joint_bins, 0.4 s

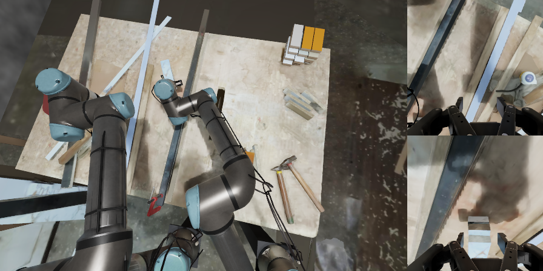R joints 121 -24 41 -140 -94 5, 784 409 70, 50 23 -83, -43 90 -1, 66. L joints 112 -72 85 -105 -90 -3, 524 566 230, 3 1 -100, -42 91 0, 66. Camera 330 97 935, 22 10 -97, 14 -99 -7

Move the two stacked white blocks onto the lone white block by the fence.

129 110 146 128 128 129 193 128 128 128 128 128 128 191
